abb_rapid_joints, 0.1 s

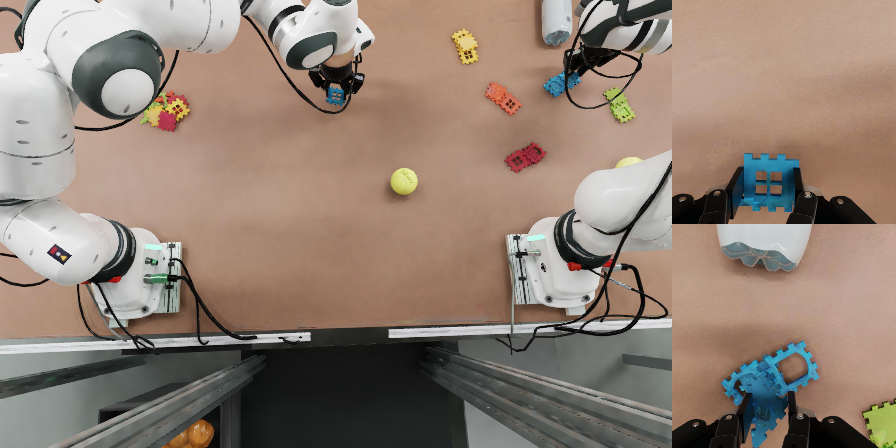R joints -13 12 0 -143 -1 154 -17, 456 -632 60, -2 -1 -100, 9 -100 0, 33. L joints -38 41 -15 -98 14 137 -46, 418 6 49, -1 -1 -100, -23 -97 1, 44. Camera -168 23 1052, 22 -1 -97, -3 -100 0
T_ROB_R: MoveAbsJ [-13.3,12.0,0.5,-142.6,-0.7,153.7,-16.8], vmax, fine, tool0;
T_ROB_R: g_MoveTo 33.1;
T_ROB_L: MoveAbsJ [-38.4,40.8,-14.6,-98.1,13.6,136.5,-46.2], vmax, fine, tool0;
T_ROB_L: g_MoveTo 44.0;

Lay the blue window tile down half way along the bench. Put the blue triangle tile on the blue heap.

T_ROB_R: MoveAbsJ [-14.1,18.4,1.2,-139.4,0.3,157.7,-18.8], vmax, fine, tool0;
T_ROB_R: g_MoveTo 0.4;
T_ROB_L: MoveAbsJ [-39.7,45.8,-13.6,-94.3,15.0,137.9,-46.8], vmax, fine, tool0;
T_ROB_L: g_MoveTo 3.7;
